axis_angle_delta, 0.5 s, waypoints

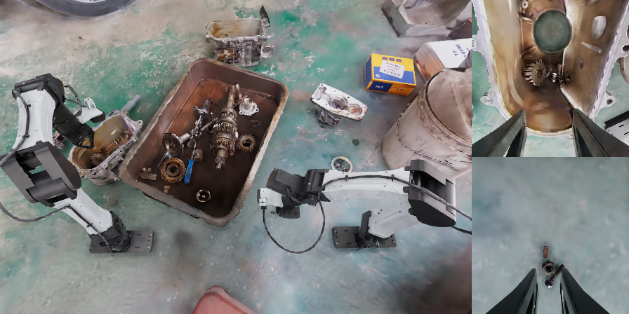R 95 -121 48, 3 26 -96, 100 -6 1, 23. L 291 511 178, -1 0 -100, -58 -81 1, 44. Camera -170 23 928, 47 0 -88, -2 -100 0

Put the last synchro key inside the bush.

right position: -0.3 0.4 -0.1; rotation: 0.13 -0.60 0.79 1.6; gripper: 2.3
left position: 0.0 0.0 0.0; gripper: 4.3
